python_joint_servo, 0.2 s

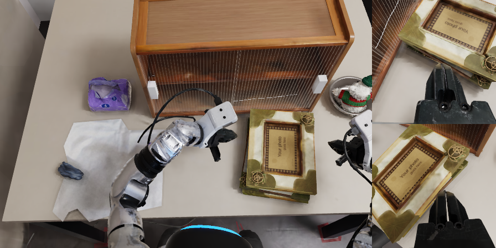R joints -33 -62 7 27 20 34 72, 339 -274 119, 53 50 -68, 67 -74 -2, 0. L joints -57 28 -31 1 -32 66 -37, 341 -34 123, 30 -73 -61, -92 -40 2, 0. Camera 2 5 860, 44 10 -89, 11 -99 -6
right.servo_j([-0.573, -1.081, 0.125, 0.472, 0.343, 0.599, 1.263])
right.gripper.move(0.000)
left.servo_j([-0.996, 0.483, -0.546, 0.013, -0.555, 1.147, -0.640])
left.gripper.move(0.000)

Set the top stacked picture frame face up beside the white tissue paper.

right.servo_j([-0.580, -1.080, 0.120, 0.445, 0.348, 0.629, 1.247])
left.servo_j([-1.022, 0.450, -0.533, 0.030, -0.552, 1.164, -0.613])
